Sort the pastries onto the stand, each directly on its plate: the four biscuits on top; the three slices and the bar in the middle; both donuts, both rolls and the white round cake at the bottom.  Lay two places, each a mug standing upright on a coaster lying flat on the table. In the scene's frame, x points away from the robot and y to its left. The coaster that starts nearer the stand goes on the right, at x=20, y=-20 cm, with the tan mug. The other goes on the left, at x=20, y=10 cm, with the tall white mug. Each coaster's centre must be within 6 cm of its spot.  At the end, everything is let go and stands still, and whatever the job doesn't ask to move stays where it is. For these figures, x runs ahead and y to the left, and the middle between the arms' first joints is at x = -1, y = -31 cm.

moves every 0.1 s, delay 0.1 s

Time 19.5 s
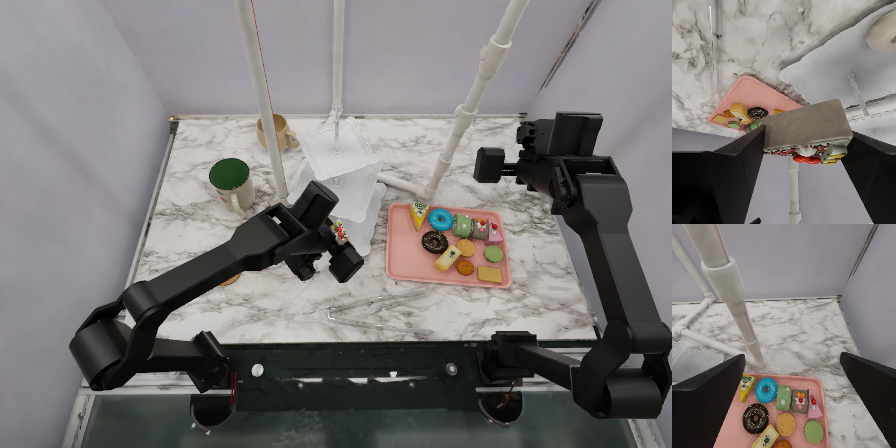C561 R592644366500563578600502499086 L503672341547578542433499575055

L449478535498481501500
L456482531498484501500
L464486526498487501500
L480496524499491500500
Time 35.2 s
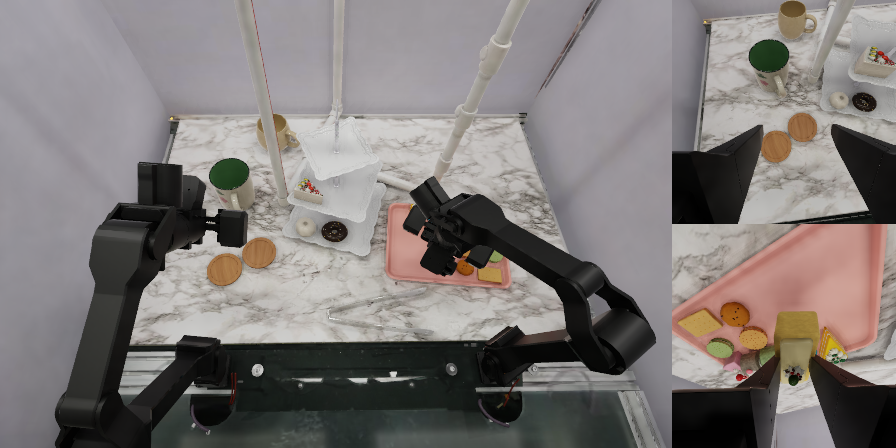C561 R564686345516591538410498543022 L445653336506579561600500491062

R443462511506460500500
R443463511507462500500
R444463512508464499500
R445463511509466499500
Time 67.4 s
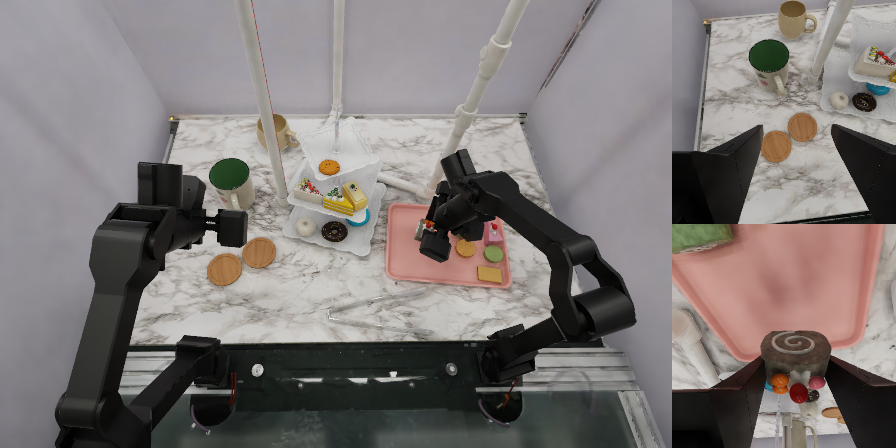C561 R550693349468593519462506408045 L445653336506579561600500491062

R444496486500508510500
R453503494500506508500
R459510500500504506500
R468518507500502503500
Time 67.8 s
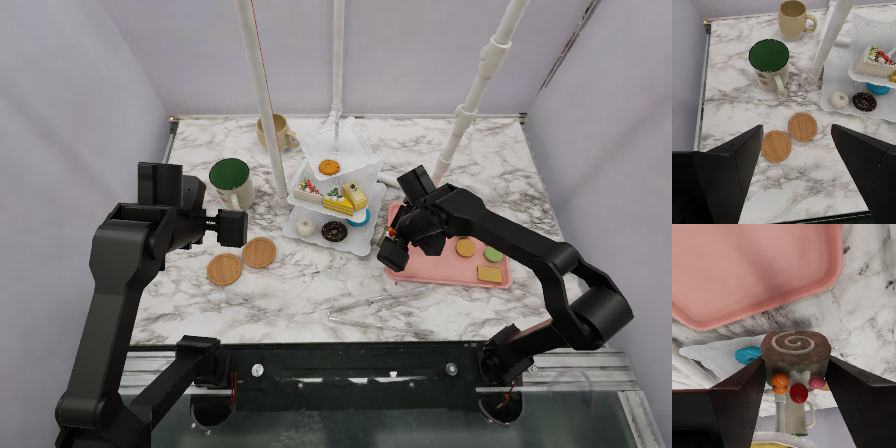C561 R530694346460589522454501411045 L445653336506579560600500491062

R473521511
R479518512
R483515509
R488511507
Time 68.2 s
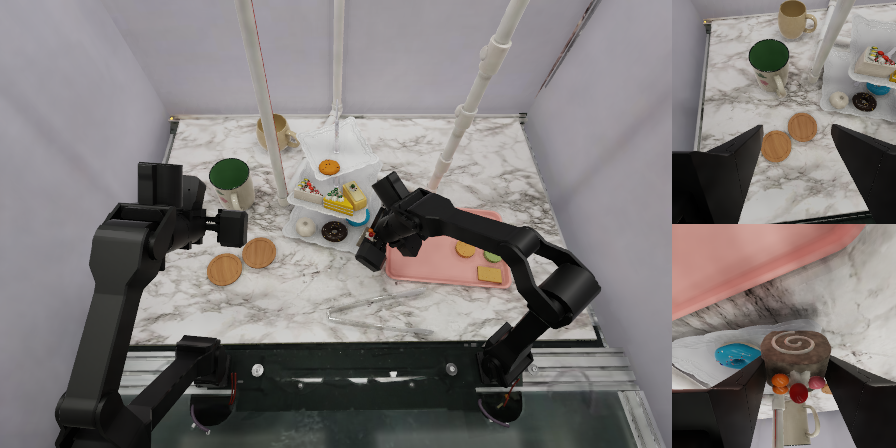C561 R522702350460589522454501411045 L445653336506579560600500491062

R491509505
R495504503500500500523
R498502502500501500523
R499499501500500501513
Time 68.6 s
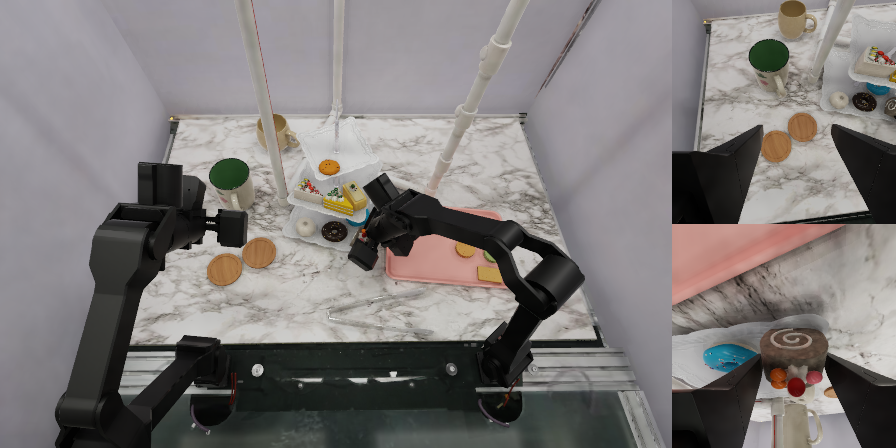C561 R519704351460589522454501411071 L445653336506579560600500491062

hold
hold
hold
hold
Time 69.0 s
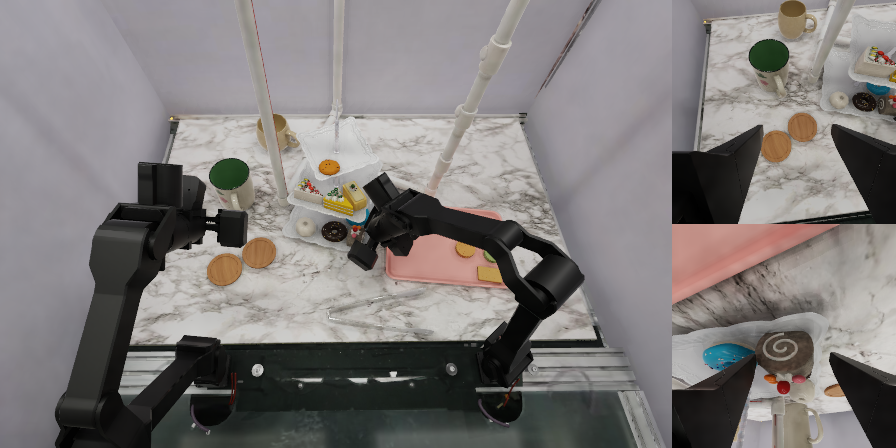C561 R519704351459589522453500412067 L445653336506579560600500491062

R507493496
R515488492
R524480489500501499500
R530475486
R539478491501507501500
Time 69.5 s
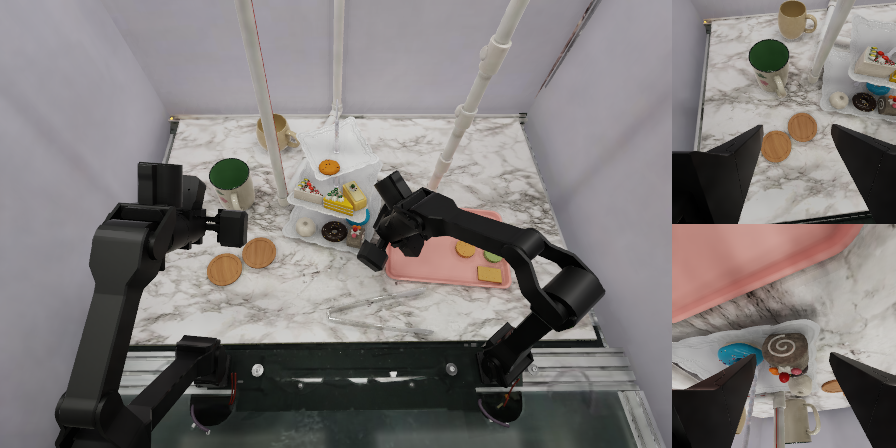C561 R528696348460589523452501412067 L445653336506579561600500491062

R545484498503513503500
R554493509505522504500
R560498516506529505500
R565502520507533506500
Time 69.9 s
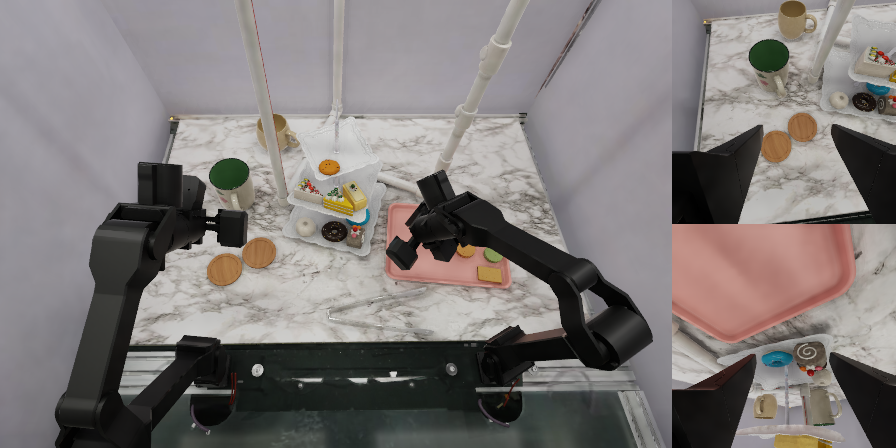C561 R548692350464585539430503428067 L445653336506579561600500491062

R566502520508533506500
R564502520509532506500
R562502519509531505500
R552501516507526505500
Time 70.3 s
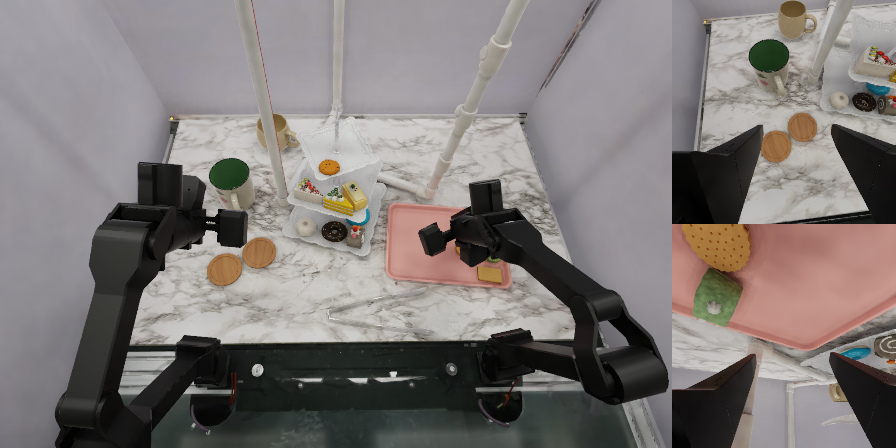C561 R577693359483576563404503471067 L445653336506579561600500491062

R543501513506521504500
R529500509505514503500
R519501506503509502500
R508501502501504501500
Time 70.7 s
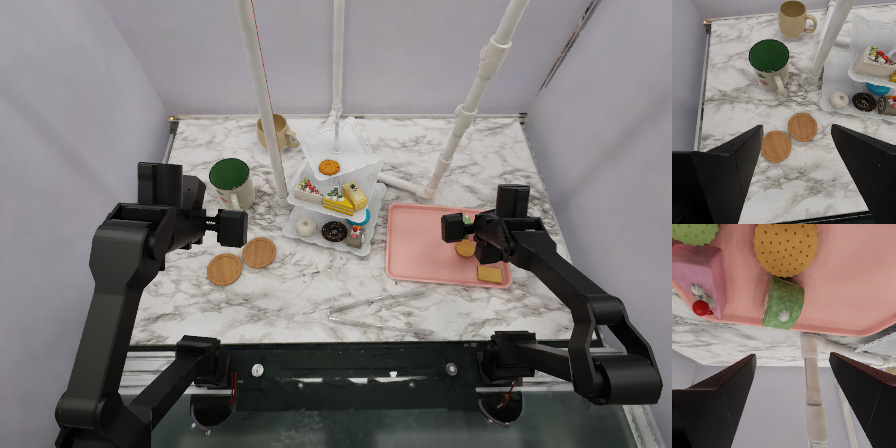C561 R587693363493572569401501489067 L445653336506579561600500491062

R502501500
hold
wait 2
R500508504
R500516507
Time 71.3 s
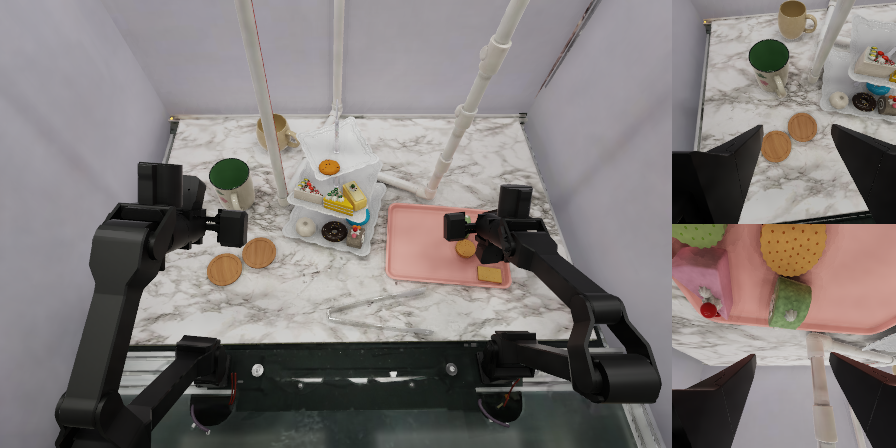C561 R588694363493572570401500490067 L445653336506579561600500491062

R501525509500501500495
R501529510500501499495
R500528506
R500524503
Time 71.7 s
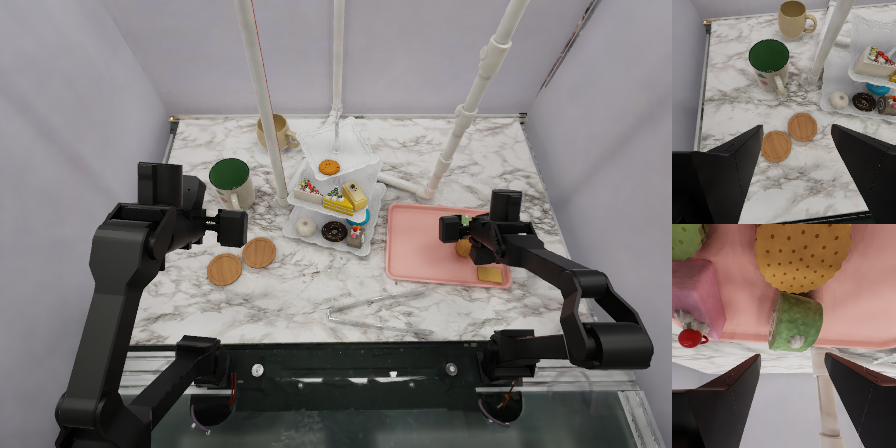C561 R588704366494571570400501491061 L445653336506579561600500491062

R500518500
R500511500
R500506500500500501495
R500503500500500500495
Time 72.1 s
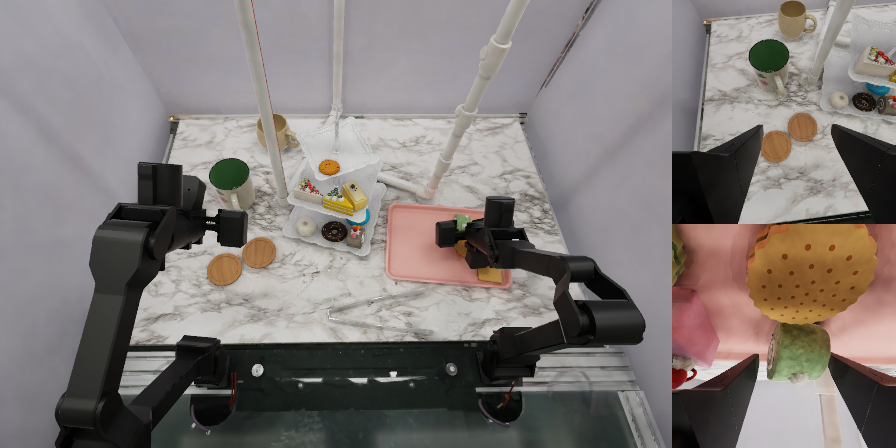C561 R588709366494571570400501491056 L445653336506579561600500491062

R500500500500500500492
R501500500500500500492
R500501500499500500492
R500501500499500500492
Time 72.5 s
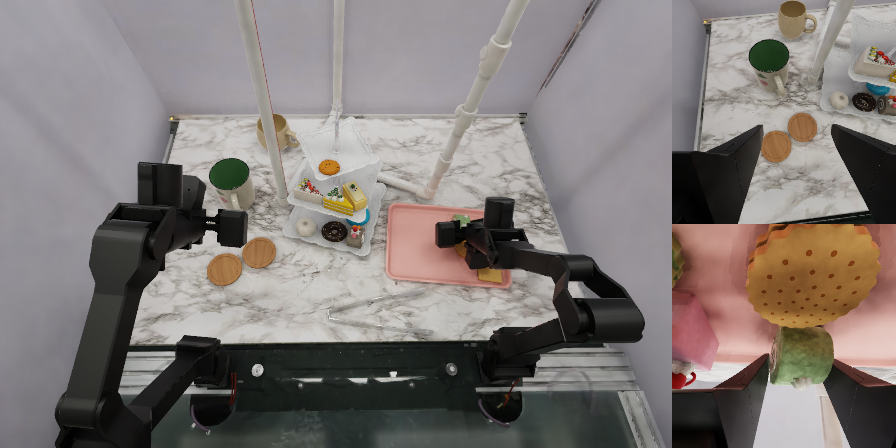C561 R588709366494572570400501491045 L445653336506579561600500491062

R500499501500500500492
R500500499500499500492
R501500500500500500492
R500500500500500500492
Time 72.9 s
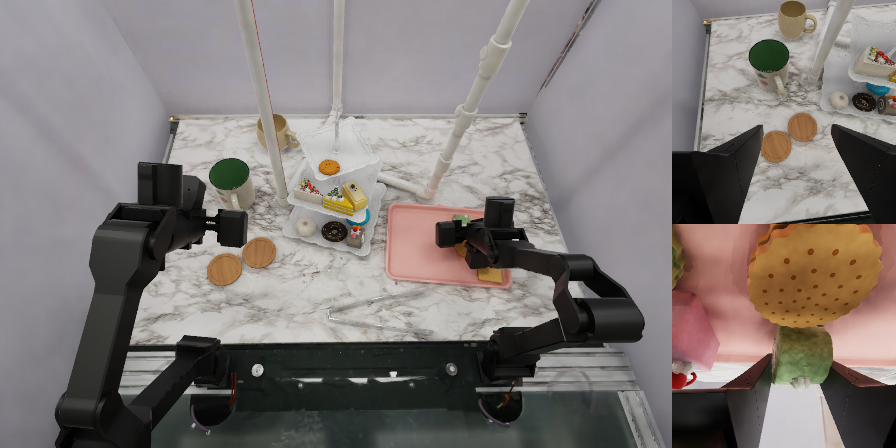C561 R588709366494572569400501491030 L445653336506579561600500491062

R500500500500500500492
R500500500500500500495
R499500500500500500495
R500500500500500500506
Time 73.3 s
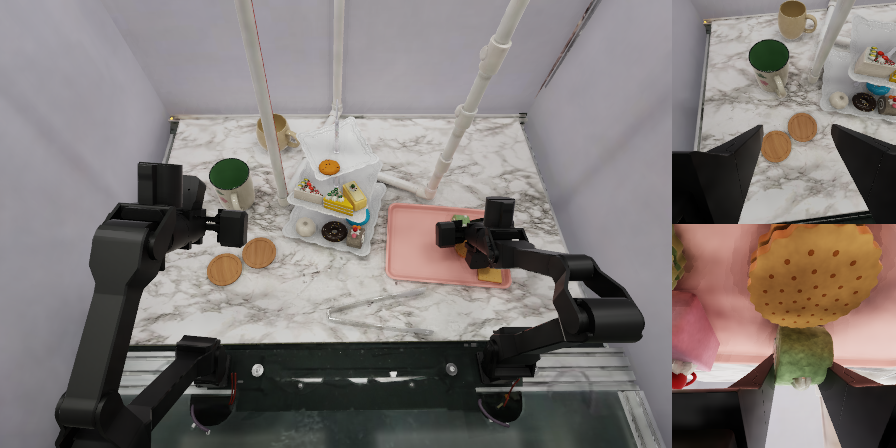C561 R588709366494572569400501490029 L445653336506579561600500491062

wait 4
R500490500
R500479500
R500472497
R499472493
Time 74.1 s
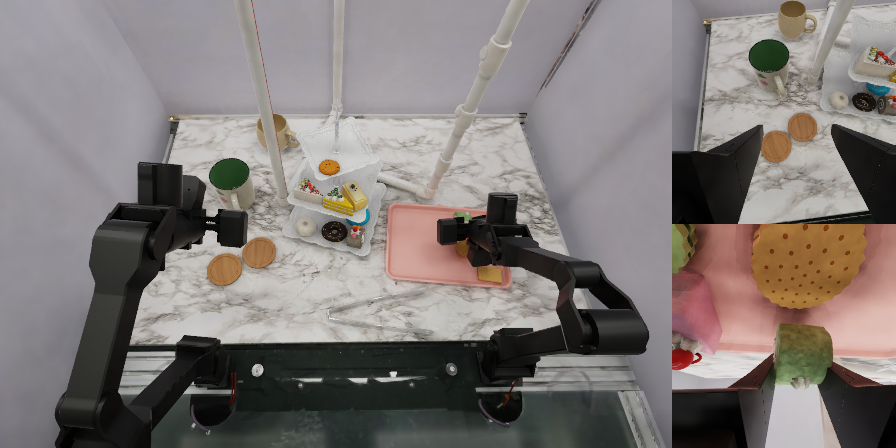C561 R588703366494572569400501490029 L445653336506579561600500491062

R497486484500499500500
R496500478499498500500
R491515473499496501500
R487522472500494501500
